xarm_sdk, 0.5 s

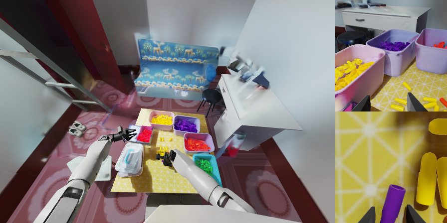R 399 84 14, 3 34 -94, 99 -10 -1, 29. L 554 317 254, 37 -92 -9, -93 -37 -1, 34. Base. Camera 159 61 1003, 63 0 -78, 0 -100 0
right.set_servo_cartesian([398.8, 83.8, 13.8, -179.5, -20.2, 84.0])
right.set_gripper_position(272)
left.set_servo_cartesian([553.8, 316.6, 254.0, -171.4, -85.1, -76.7])
left.set_gripper_position(318)
base.move(0.0, 0.0, 0.0)

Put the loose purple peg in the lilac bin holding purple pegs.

right.set_servo_cartesian([398.6, 85.3, 12.2, -179.6, -20.4, 83.8])
right.set_gripper_position(141)
left.set_servo_cartesian([553.9, 316.8, 254.0, -171.0, -85.0, -77.1])
left.set_gripper_position(330)
